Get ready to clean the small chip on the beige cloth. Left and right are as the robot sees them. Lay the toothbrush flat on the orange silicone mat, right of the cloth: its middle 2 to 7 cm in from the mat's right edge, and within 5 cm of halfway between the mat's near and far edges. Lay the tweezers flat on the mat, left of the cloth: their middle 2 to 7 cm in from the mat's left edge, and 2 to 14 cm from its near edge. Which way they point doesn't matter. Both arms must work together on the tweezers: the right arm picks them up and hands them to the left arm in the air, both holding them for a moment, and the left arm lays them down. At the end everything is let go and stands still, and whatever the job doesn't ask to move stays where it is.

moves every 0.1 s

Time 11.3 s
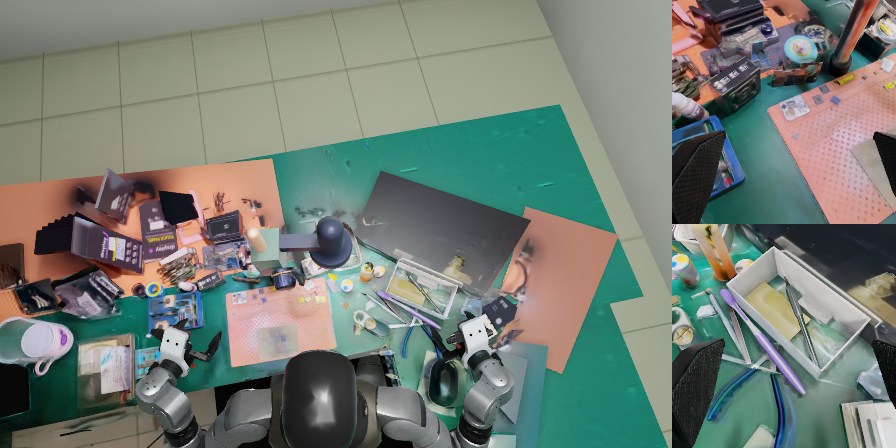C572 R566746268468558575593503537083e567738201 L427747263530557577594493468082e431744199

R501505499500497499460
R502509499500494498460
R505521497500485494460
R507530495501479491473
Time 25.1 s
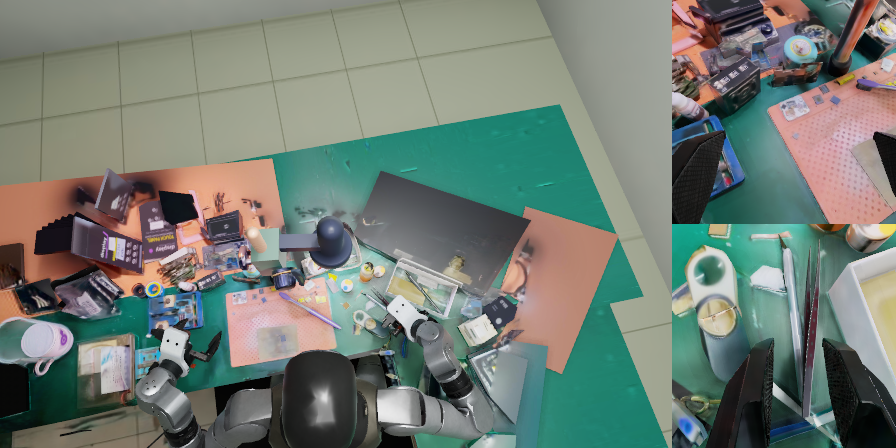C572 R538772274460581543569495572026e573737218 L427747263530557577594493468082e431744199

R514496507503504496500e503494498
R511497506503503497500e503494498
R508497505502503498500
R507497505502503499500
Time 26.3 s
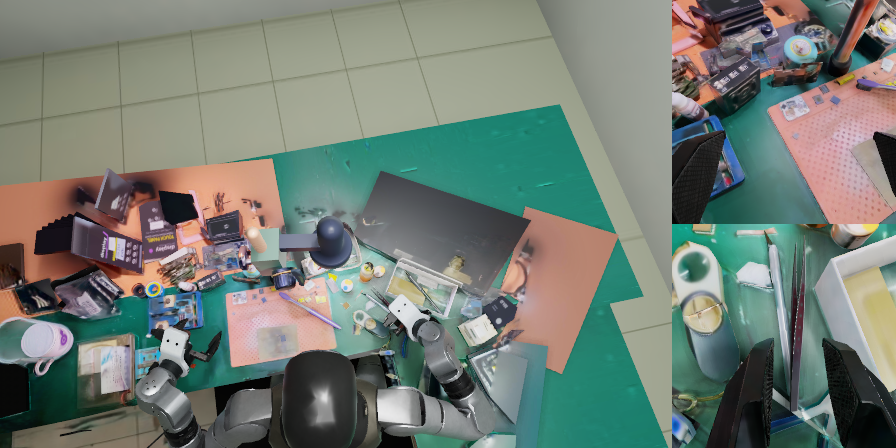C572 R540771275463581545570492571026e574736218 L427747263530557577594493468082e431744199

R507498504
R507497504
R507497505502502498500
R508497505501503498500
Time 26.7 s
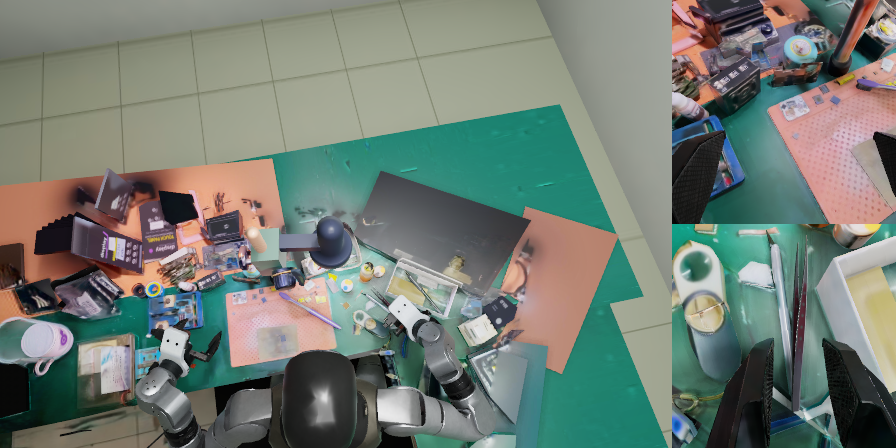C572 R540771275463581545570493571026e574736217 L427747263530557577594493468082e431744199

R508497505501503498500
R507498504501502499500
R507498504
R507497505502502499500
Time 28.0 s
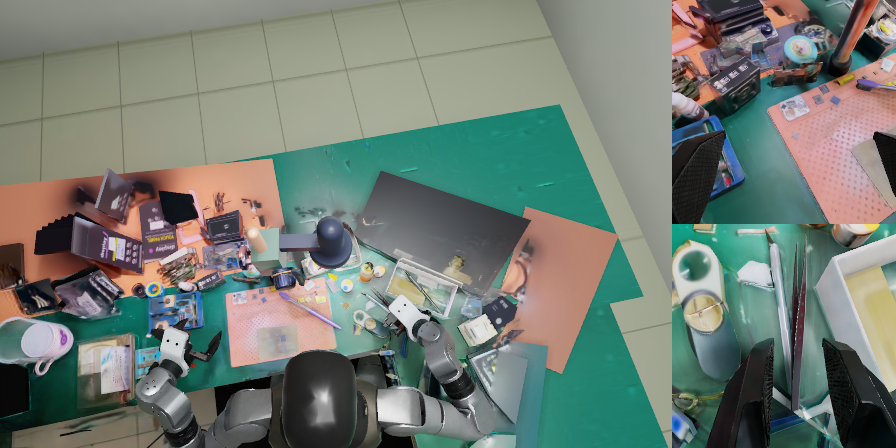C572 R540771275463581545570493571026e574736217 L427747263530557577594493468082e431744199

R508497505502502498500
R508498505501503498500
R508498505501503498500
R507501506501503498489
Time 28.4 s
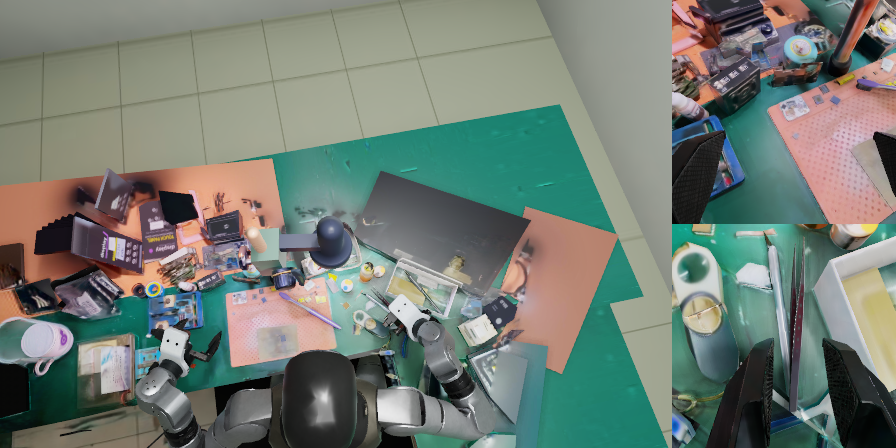C572 R540771275463581545570492571024e574736218 L427747263530557577594493468082e431744199

R505505507500503498489
R501513511499504496493
R499519512498506496500
R500520510497506496500
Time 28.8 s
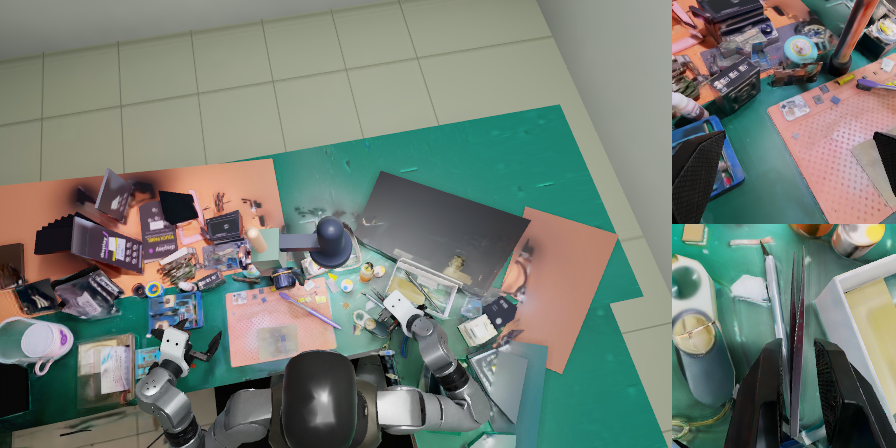C572 R537775278465582545571492570016e572739222 L427747263530557577594493468082e431744199

R504517507497505495500
R507509505499504496500e501498506
R507505503500503497500e503496502
R506501502
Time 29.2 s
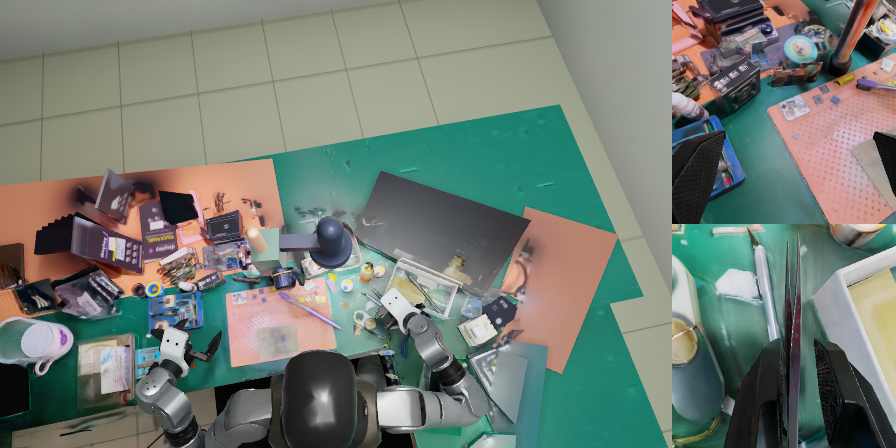C572 R538778279469584545573490568016e572740224 L427747263530557577594493468082e431744199

R504500503
R506500503
R506500503
R506500503
R506500503
R506500503
R506500503
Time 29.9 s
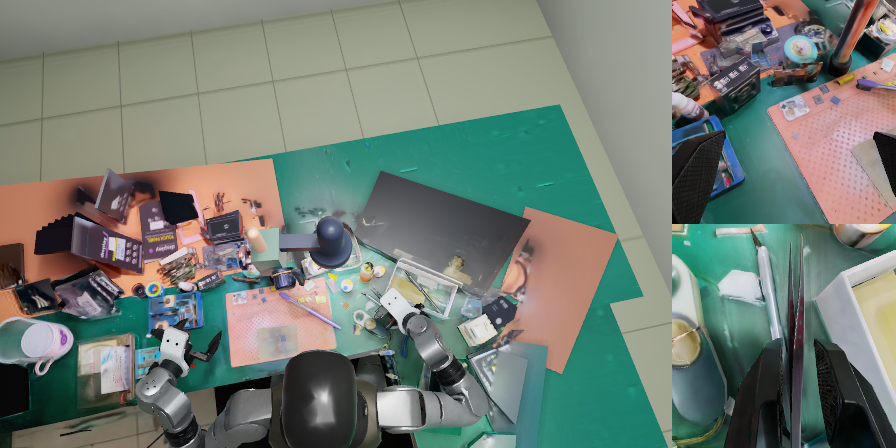C572 R537778279469584545572490568016e572740224 L427747263530557577594493468082e431744199

R506500503
R506499503
R504499502
R503499502
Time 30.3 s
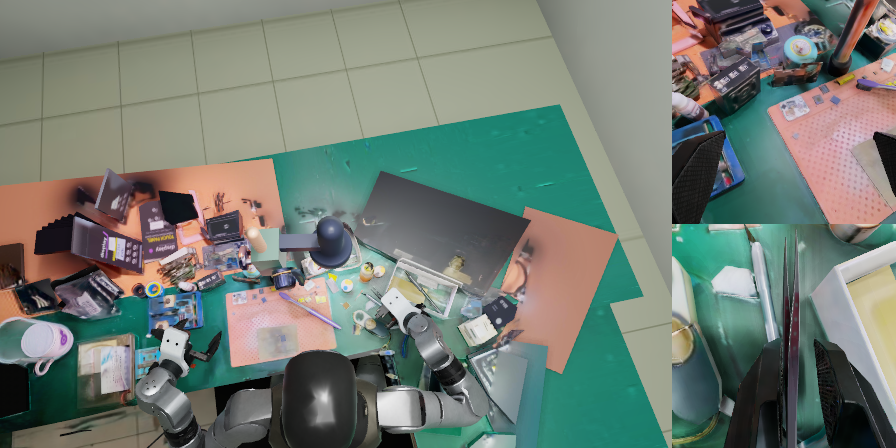C572 R538778279470584545573490568016e572739224 L427747263530557577594493468082e431744199

R502498502
R502499502
R502499502
R502499502
R502498501
R502498501
R502498501
R502498502
R501498502
R501498502
R501498502
R501499502
R500500503
R499503504
R497506505
R495509504
R495510506500499500500
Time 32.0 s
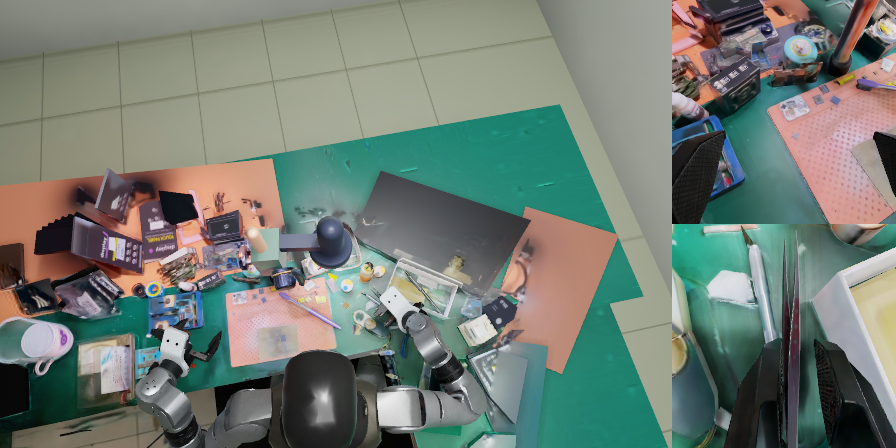C572 R537780280469584545573491567016e571740225 L427747263530557577594493468082e431744199

R495510505e499500506
R495509505
R496508502
R495506501
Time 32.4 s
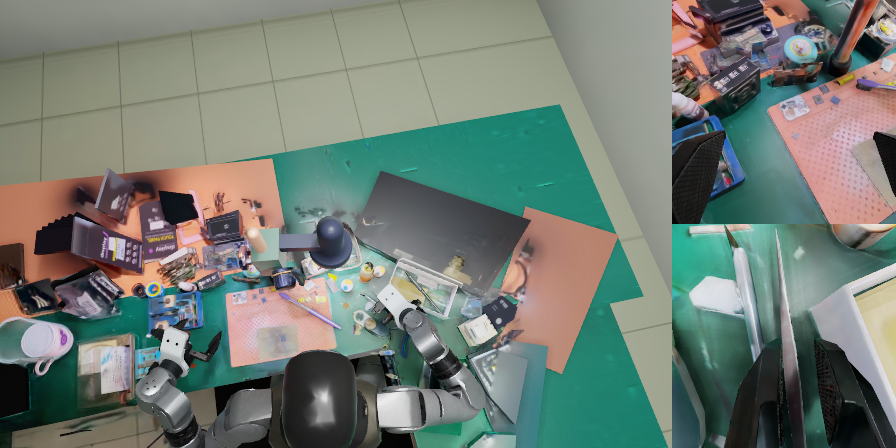C572 R537783282470584545573489568016e571740227 L427747263530557577594493468082e431744199

R497503500
R498502500
R499501499499500501485
R499502499499500501485
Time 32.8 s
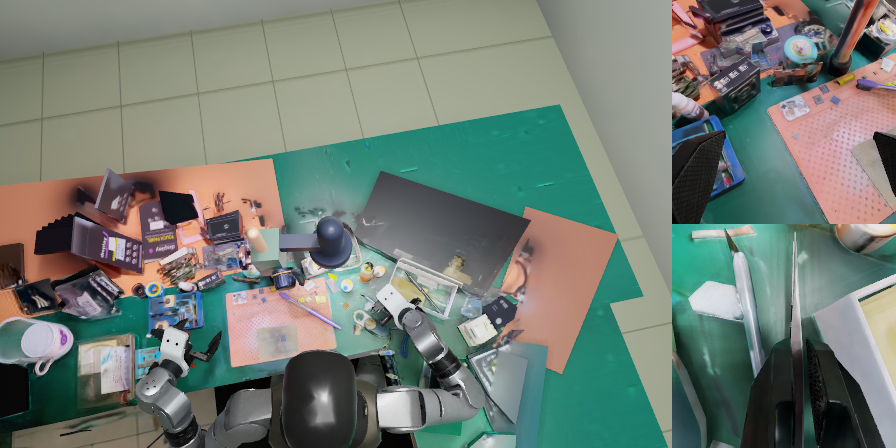C572 R536783283469584546573490568007e571741227 L427747263530557577594493468082e431744199

R499501499499500501494
R499501499499500500494
R499501499499500500495
hold
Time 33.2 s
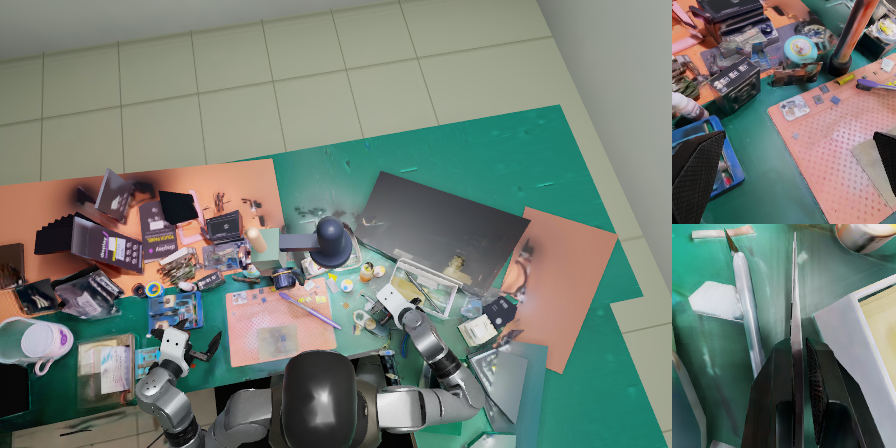C572 R536783283469584545573490568007e571741227 L427747263530557577594493468082e431744199

hold
hold
hold
hold
R500499499 L505501500500503500500
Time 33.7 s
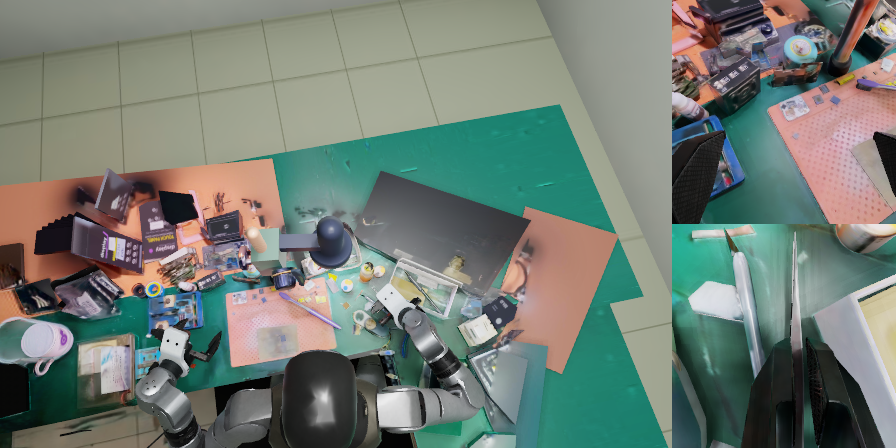C572 R536783283470584545573490568007e571741227 L427747263530557577594493467082e431744199

R500497499 L509502501500506501500
R501489497 L522504501500513502460
R503481496 L532505502500519502460
R499472494501496501495 L545507502499527503462e494490497
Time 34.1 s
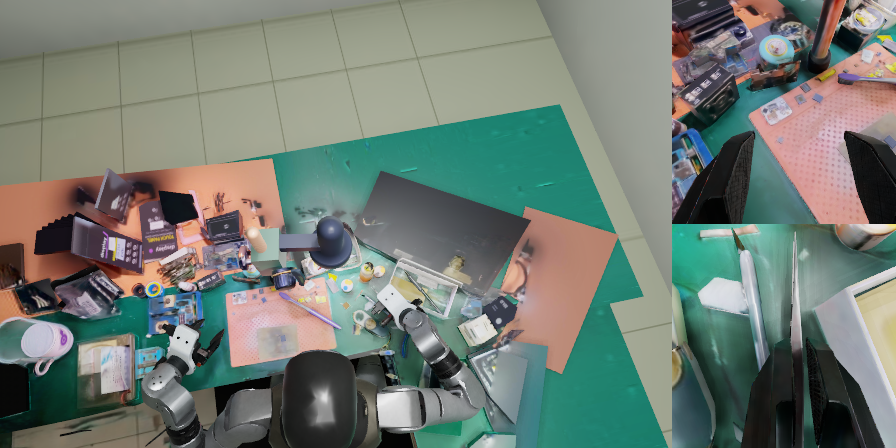C572 R537780281470585544573491568007e571740228 L434749263540558571589495454043e431743199

R494469492501492502495 L553509502499532503481e489487500
R479472489501484503495 L559509502499536503492
R467477487500478504495 L560508503500536502500
R455483484499472505495e505482522 L560509502500536503500
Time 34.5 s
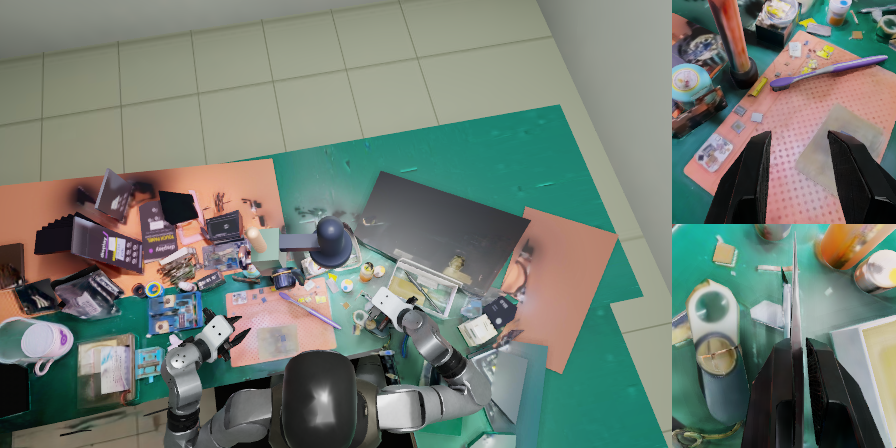C572 R529771278459583538559492581007e573736232 L453752265562561549563499422030e426740203

R448490478497468506495e501483528 L559511501499535503500
R444493476496466507495 L559512499498535503500e483488545
R442494476495465507495 L557513498497535504500e486486553
R449495477495468505495 L550512497496530503500
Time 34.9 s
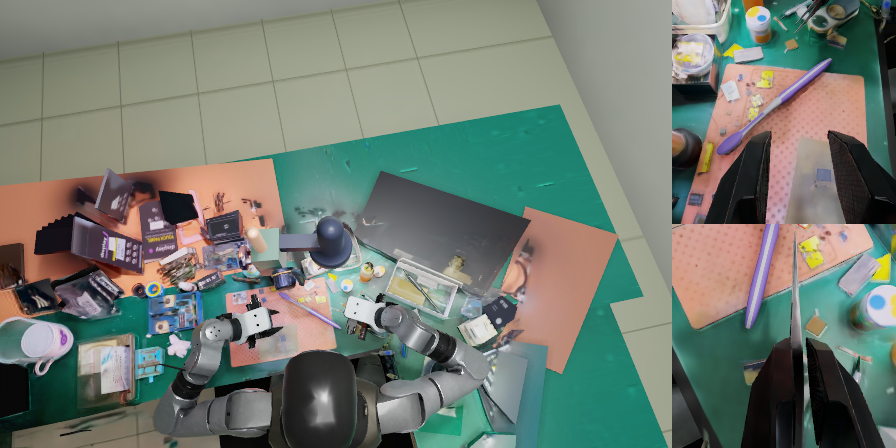C572 R510767271442580515522498597007e571732243 L472754267573565521525503403030e421736219

R458497481496473504495 L543512497496525502500
R472499486497481502495 L530511495495518501500
R480499491498487502495 L520510496496512501500
R490500496499493501495 L509506498498506501500
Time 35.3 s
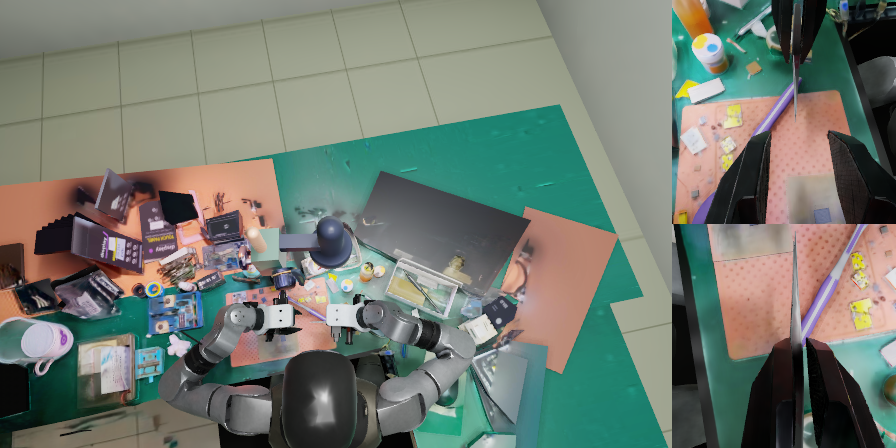C572 R500767266438578498500502600007e566733251 L482757266575566502504499400030e421736231

R495500500 L504502500
R499499502
R499498503 L500498503
R499497503 L500498503
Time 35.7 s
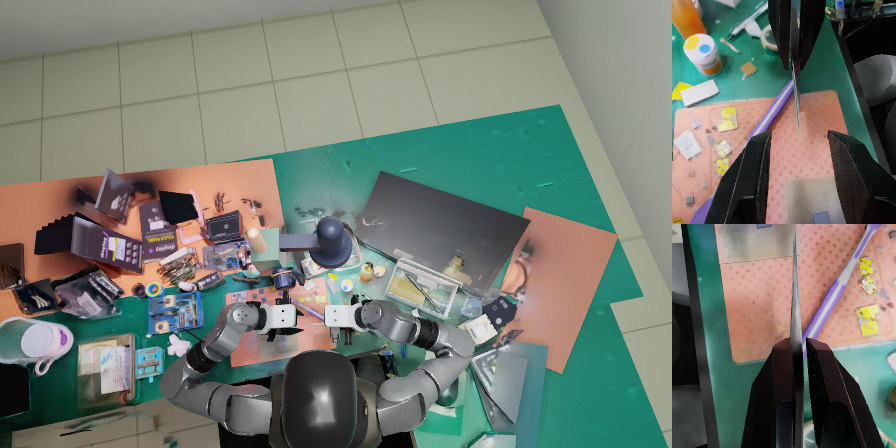C572 R499767266438578497498503600007e565733252 L483758266575566501503498400030e422736232

R499498503 L500498502
R499498503 L500498502
R499498503 L500499502
R499498503 L500499502
R499497503 L500498502
R499498503 L500498501
R500498502 L500498501
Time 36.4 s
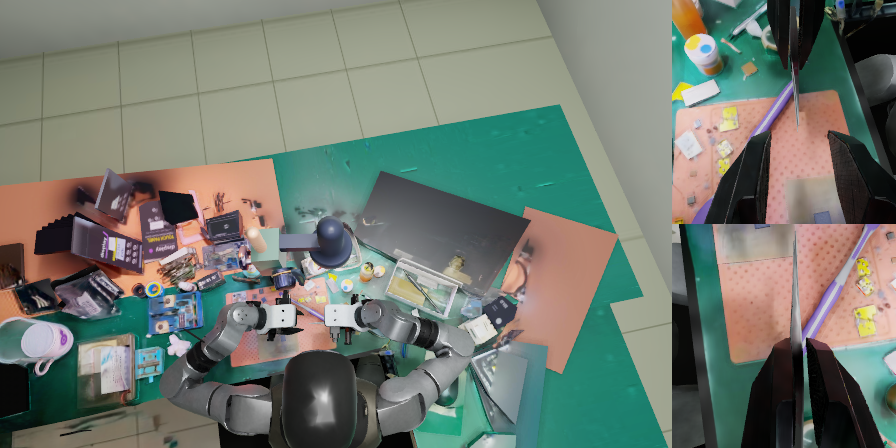C572 R499767266438578497498502600007e565733252 L483758266575567501503498400030e422736232

R500498501 L500498502
R500499501 L500498501
L500498501
L500498502
L500498502
L500498502
L500498502
L500498502
L500498501
L500498501
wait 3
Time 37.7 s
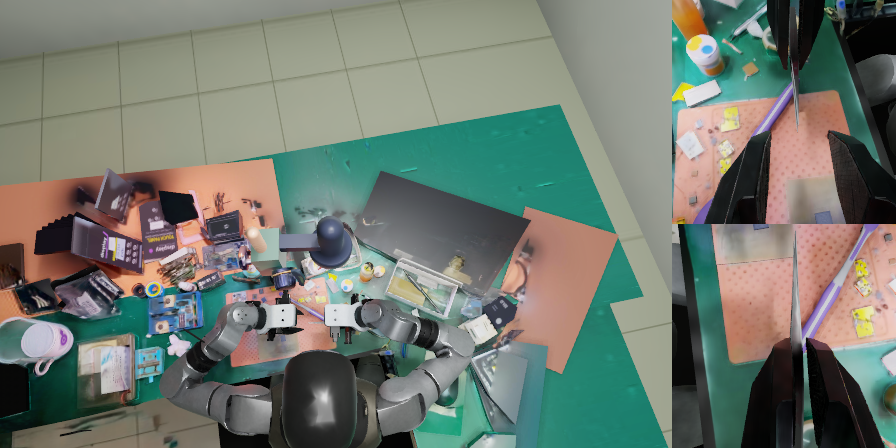C572 R499767267437578497498502600007e565733252 L483757266575567501503499400030e422736233

hold
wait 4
L503503500
L506506500
L513512500
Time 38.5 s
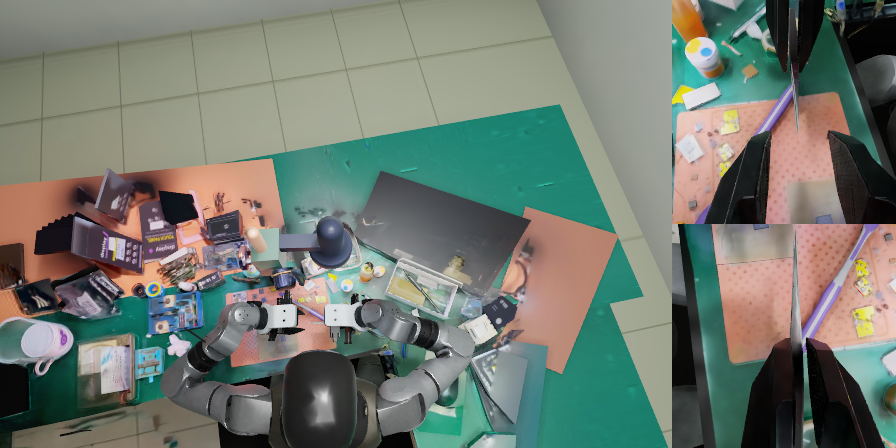C572 R499767267437578497498502600007e565733252 L484758266575566501502499400030e422737233

L518517500
L520519499
L518519498
L514516499
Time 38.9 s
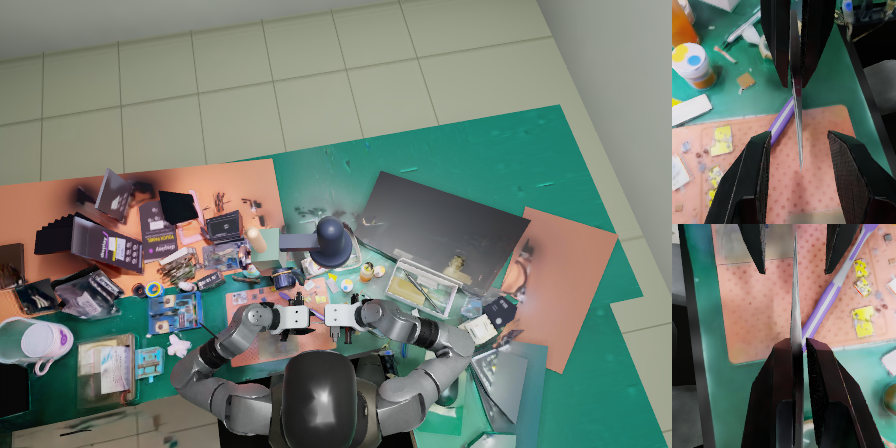C572 R499767267437578497498502600007e565733252 L490763266575566501502499400030e425741236

L512513500
L508509500
L506507500
L503504500
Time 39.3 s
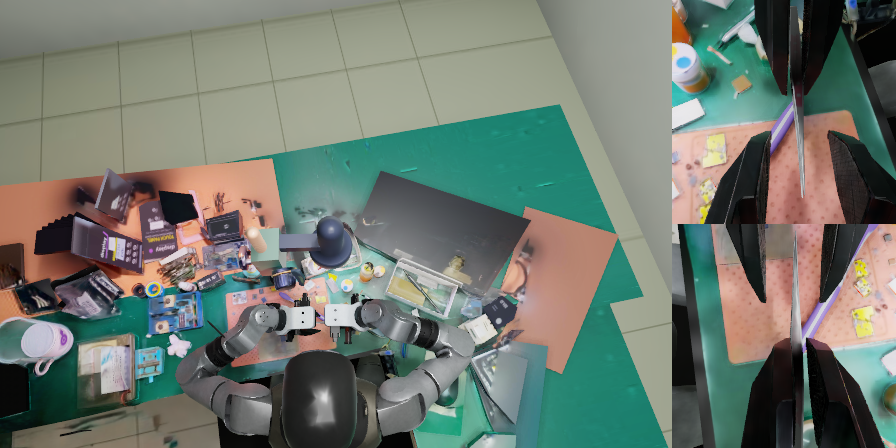C572 R499767267437578497498502600007e565733252 L493766266575567501502499400030e427742237

L502502500
L501501500500499500470
L501501500500499500470
L502501500500500500484
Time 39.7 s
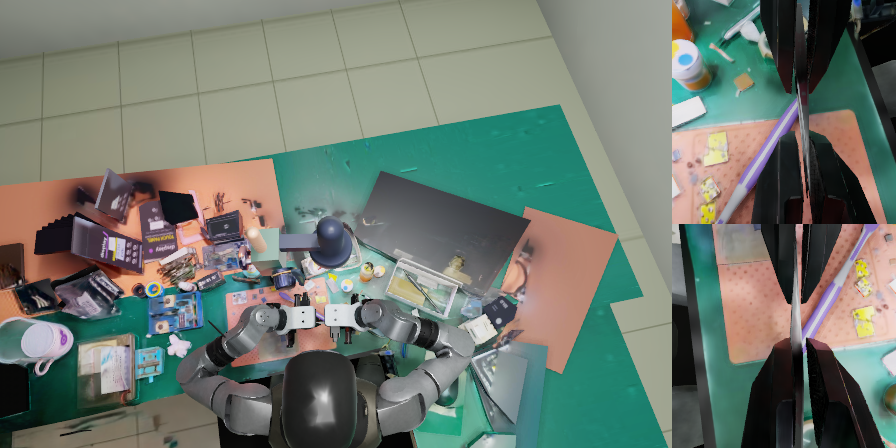C572 R499767266437578497498502600007e565733252 L493766266574567502504499400003e427742237

L502500499
L502500499
L502500499
L502500499
L502500499
L502500499
L502500499
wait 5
R499499500500500500521
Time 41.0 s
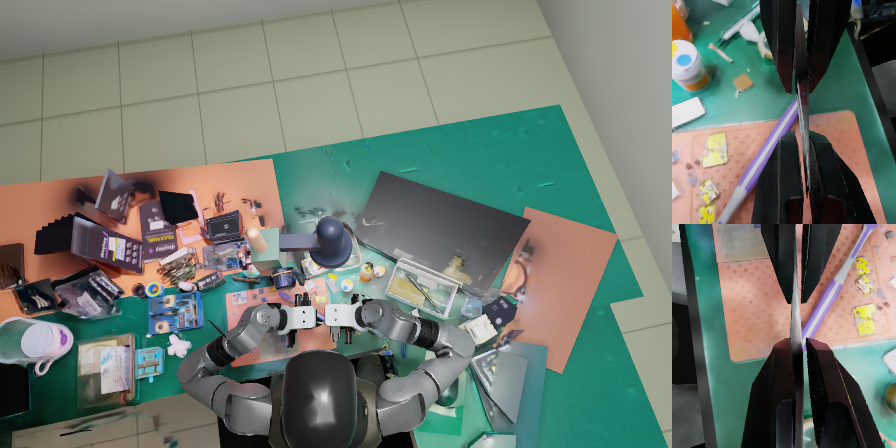C572 R499767266438578497498502600009e565733252 L493767266574567502503499400003e428743237

R499499500500500500521
R499499500500500500515
hold
hold
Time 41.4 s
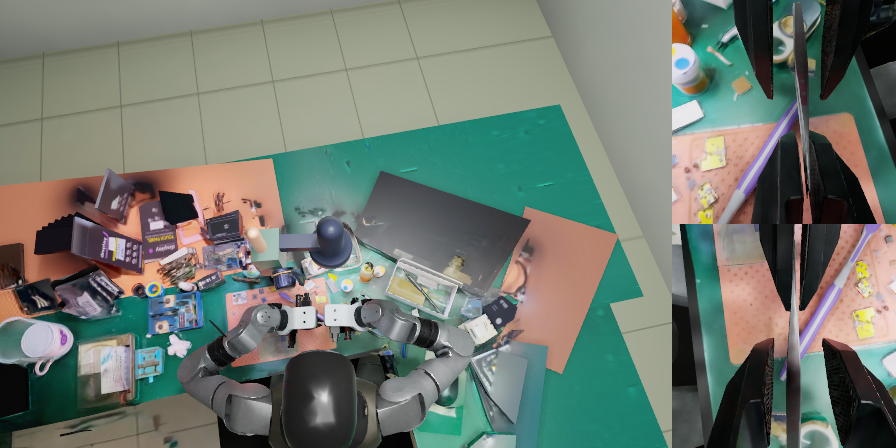C572 R499766266437578497498502600026e565733252 L494766266574567501503499400003e428743237

hold
hold
R503498500500500499475 L496500500
R505495500500500500475 L492500500
R513490501500502500513 L484501499500496499497
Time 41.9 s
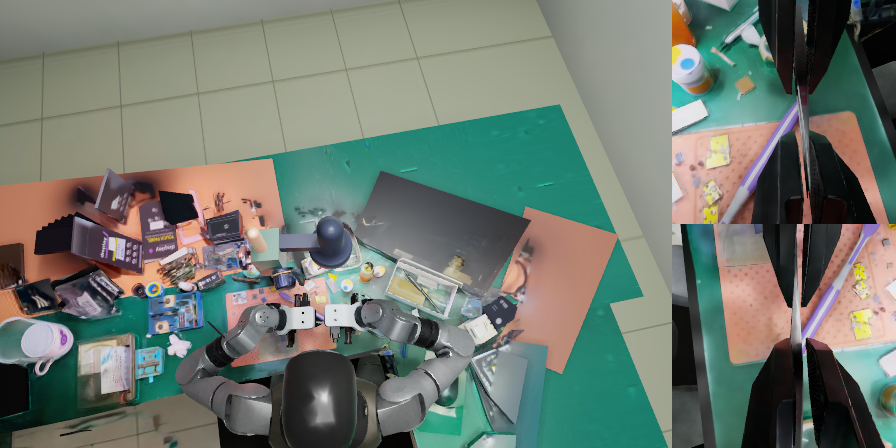C572 R499765267437577497497501600009e566732251 L493766266575566503503501400003e427742235

R520487503500504499521 L476503497499492500497
R531486506499507498515 L464506496499483501497
R532483504499508500500 L464500496502479499497
R532486507500510501500 L459500496503471499497
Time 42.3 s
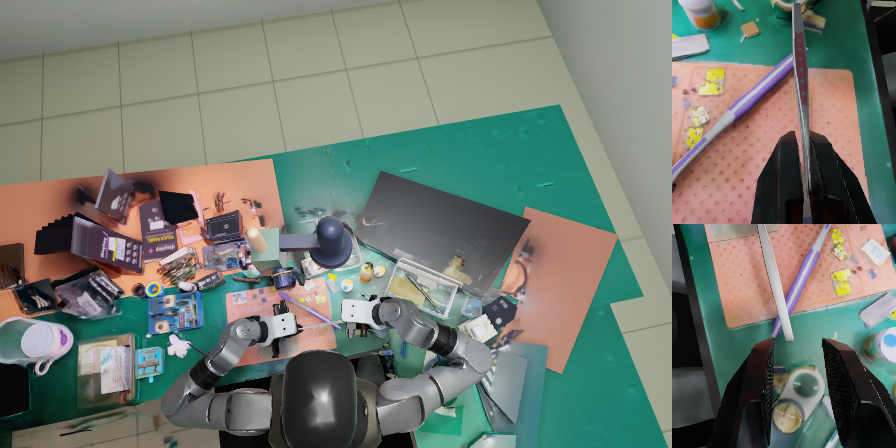C572 R510761269439579504507501600025e572726245 L480770262572568515524495403003e423739219

R528488507500509502500 L458498497505467499497
R520491507500507502500 L456499498506464500497
R515493507501505502500 L454499499506464501497
R507495504501503501500 L452501498505464502497e526483444
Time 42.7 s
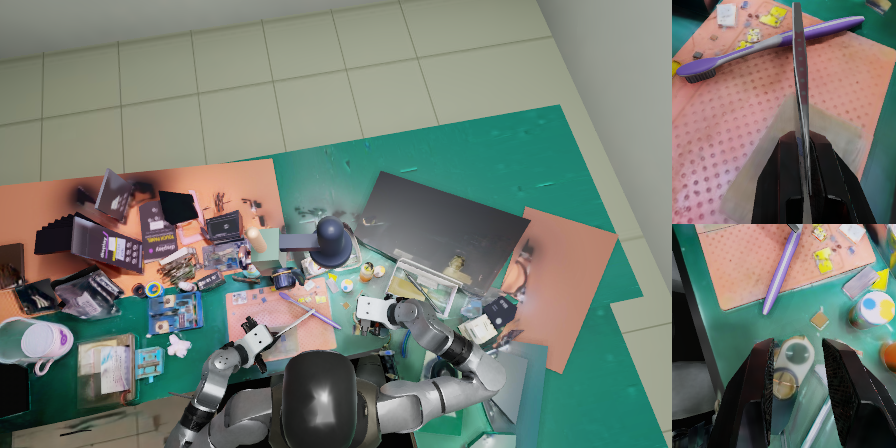C572 R517758270438578509514500599025e576722238 L465771259560566546563496423003e428735196

R505498502 L451503495504464502497e530482452
R502499501 L454505492503465501497
R503501501 L456507492502466500497
R503501501e501492499 L462511492501473500497
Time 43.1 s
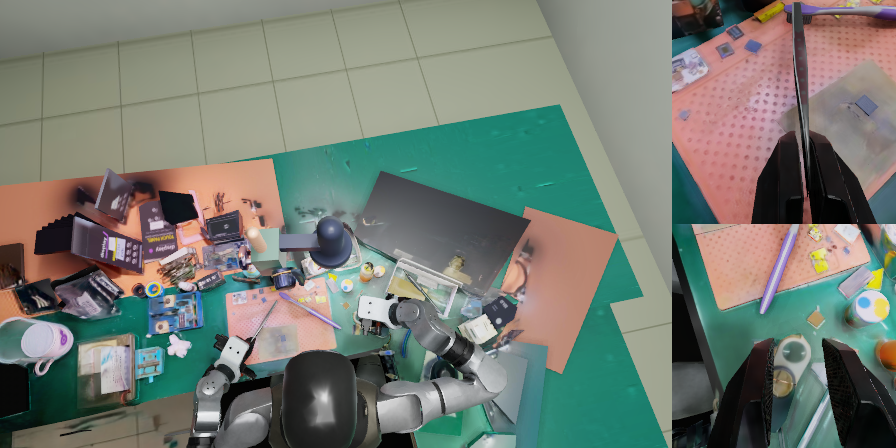C572 R517758271438578510515499599025e577721238 L450773257535564568589499455003e439732182

R503501501e502492499 L467515491499479500497
R502502499 L477519492499487500497
R501503498497501501500 L484521493498492501497
R502503498 L492520494498497500497
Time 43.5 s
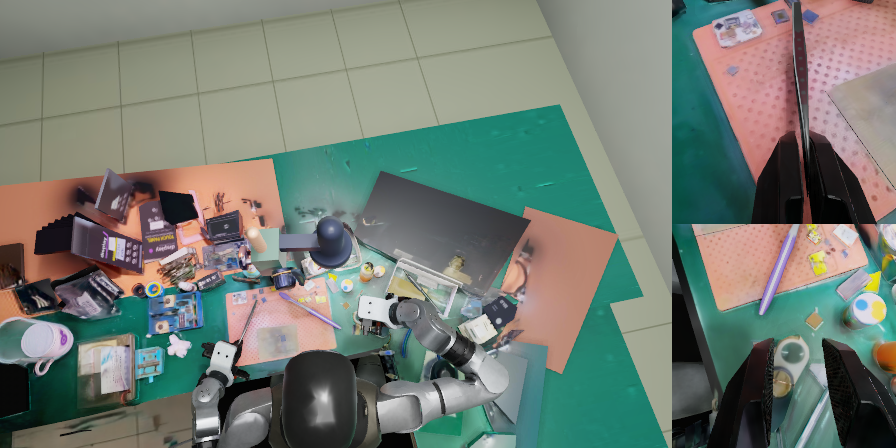C572 R517757271437577510514499599025e577720237 L442778256524563574595500469003e443734180

R502503498 L496517494
R503503499 L499513494
R503503500 L501510494
R503503500 L501506494e498496499
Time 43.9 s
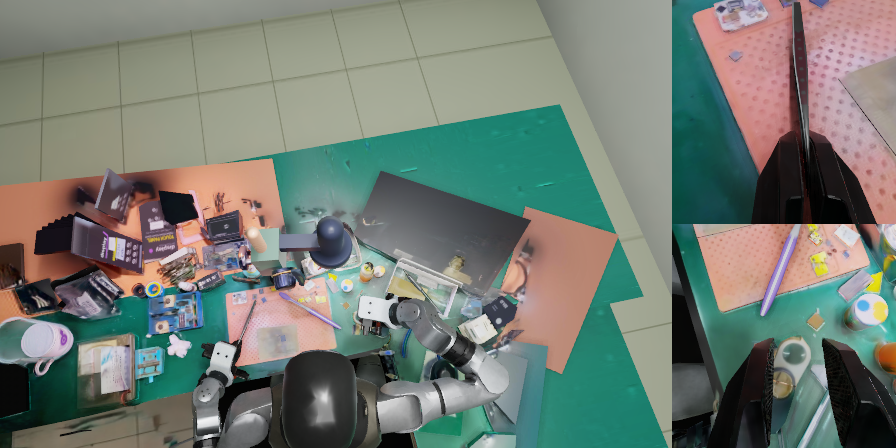C572 R517757271437577509514499599025e577720237 L442781256523563574595500470003e443735181

R503503499 L501505494e498495499
R503503499 L501504495
R503503499 L501503495
R503503499 L501503495
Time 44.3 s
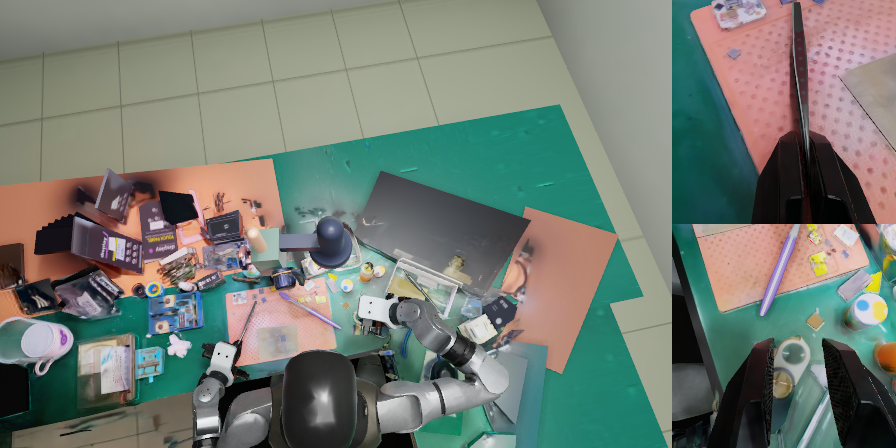C572 R517757271437577510514499599025e577720237 L441781256523563574595501469003e443735181

R503503499 L501503495
R503503499 L501503495
R503503499 L501503495
R502503499 L501503495
R501502499 L501503495
R501502499 L501503495
R501502499 L501502495
R501501499 L501502496
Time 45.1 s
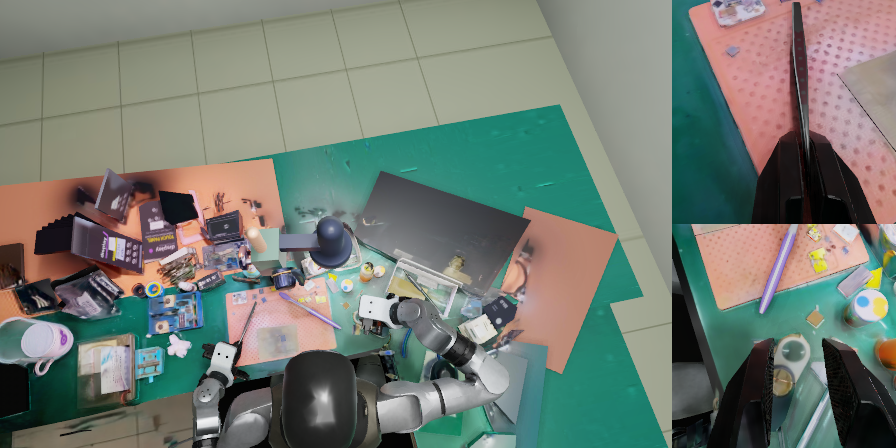C572 R517758271437577509515500599025e577720237 L442781256523564573595500469003e443734181

L500502496
R501502499 L501502496
L501502496
L501502496
L500502496
L501502496
L500502497
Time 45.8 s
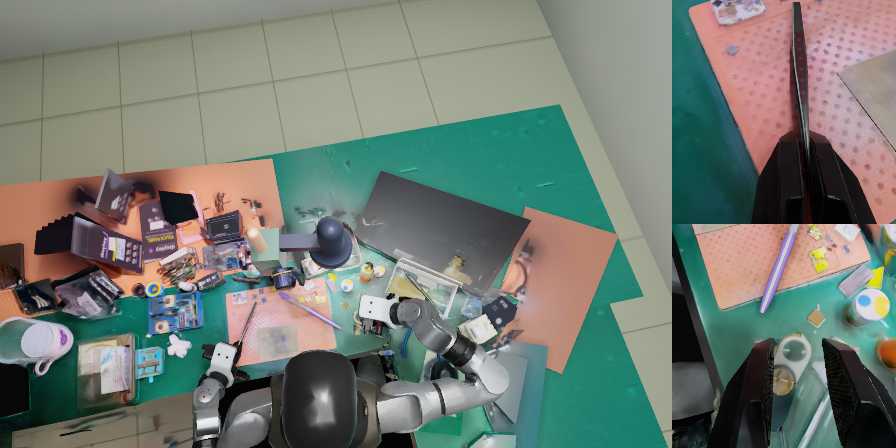C572 R517758271437578509515501599025e577720237 L442781256523564573595500469003e443734181

L501502497
L501502497
L500502497
L500502497
L500502497
L500502497498499500527
L500502497498499500528
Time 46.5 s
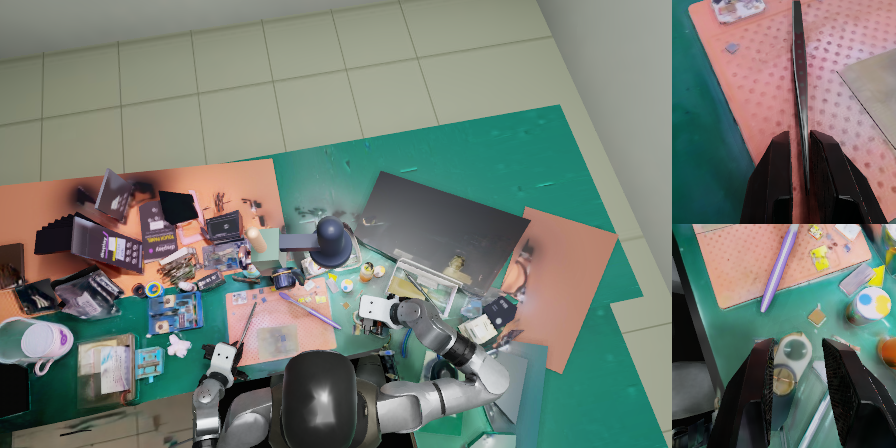C572 R518758271438578509515501599025e577720237 L441782255523564573595500470018e443734181

L501501498499500500520
hold
hold
hold
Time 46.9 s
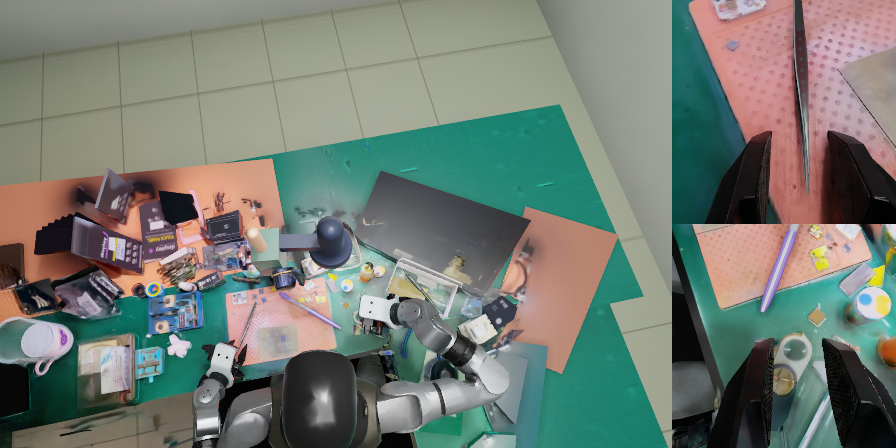C572 R518758271438578509515501599025e577720237 L442782255523565573595500470030e443734181

hold
L501498499500500500470
L500496500500500500470
L498489498500500500514
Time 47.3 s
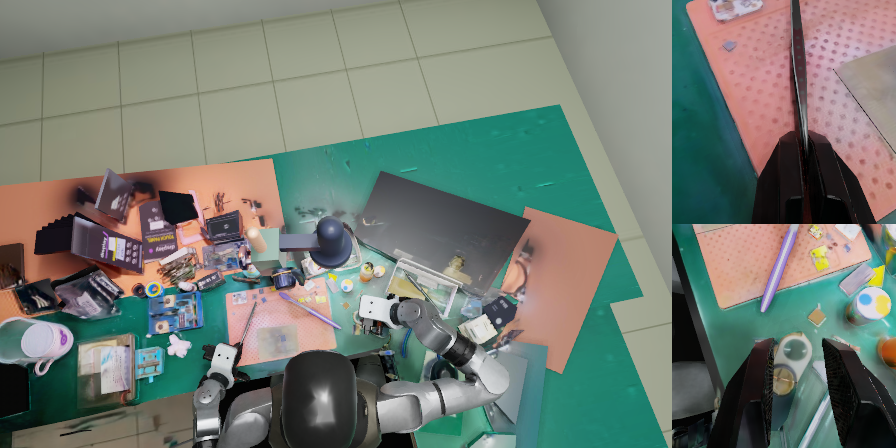C572 R518758271438578509515501599025e577720237 L442781255523565573595500470006e443733180

L495483497501500500528
L491475493502500499520
L488470491504500499500
L485469490505500499500
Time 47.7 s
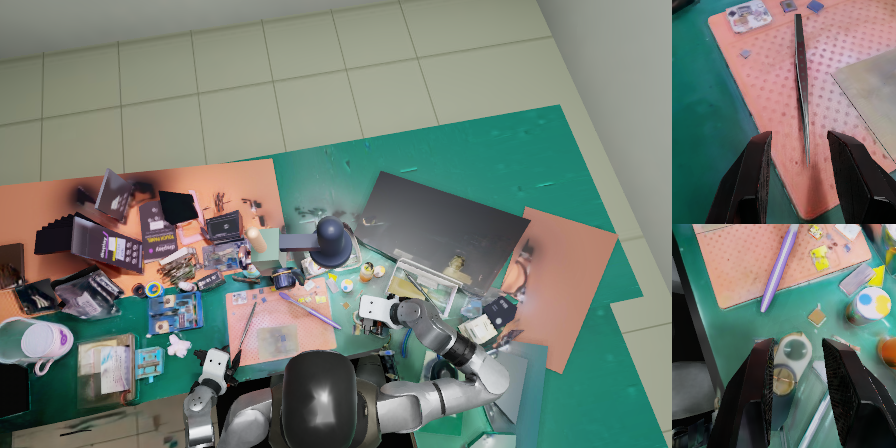C572 R518758271438578509515501599025e577720237 L439774251524564573595499470030e444728178

L484470491506499499500
L486478493505499499500
L488485494504499500500
L492492497
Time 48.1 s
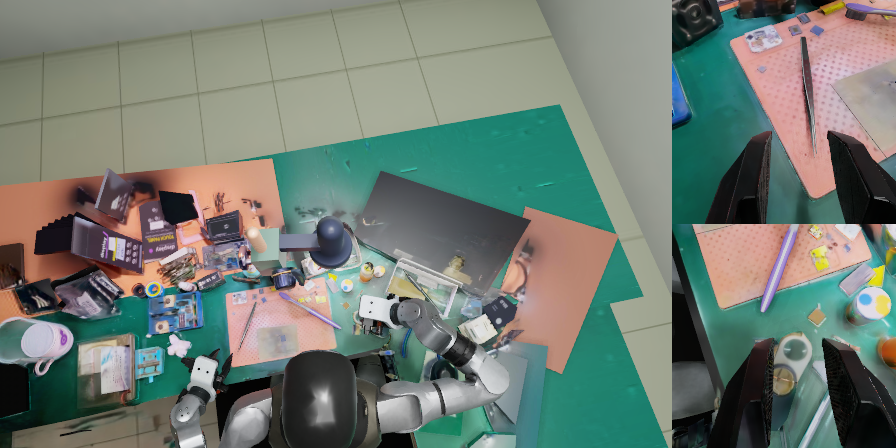C572 R518758271438578509515501599025e577720237 L436767249525560576595500469030e445724176

L495496498
L496499499
L497500498
L497500498
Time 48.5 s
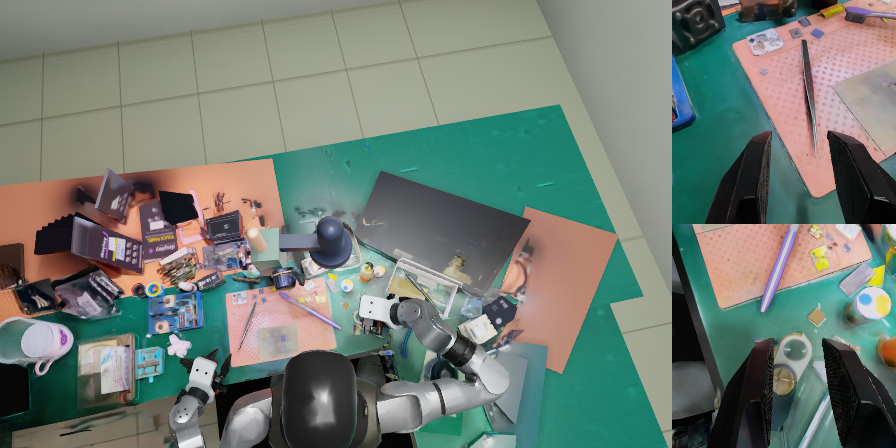C572 R518758271438578509515501599025e577720237 L436766249525559577595500469030e446724176

L496500498
L496500499
L496500499
L497500499
L497500499
L497500499
L497500499
L497500499
L497500499
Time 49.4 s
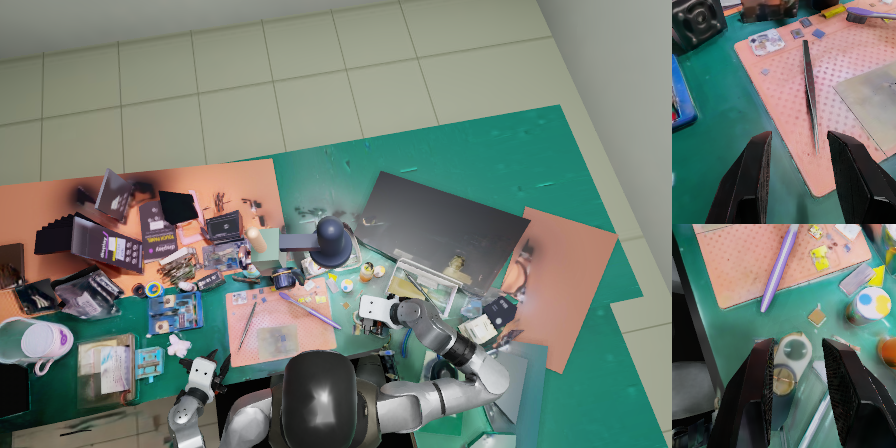C572 R518758271438578509515501599025e577720237 L435766249525559577595500469030e446724176

L498501499
L498501499
hold
hold
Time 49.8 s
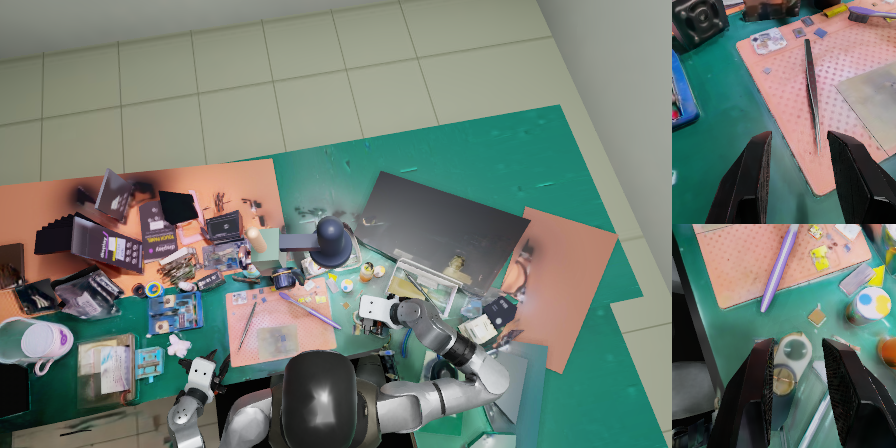C572 R518758271438578509515501599025e577720237 L435766249524559577595500470030e446724176

hold
hold
hold
hold
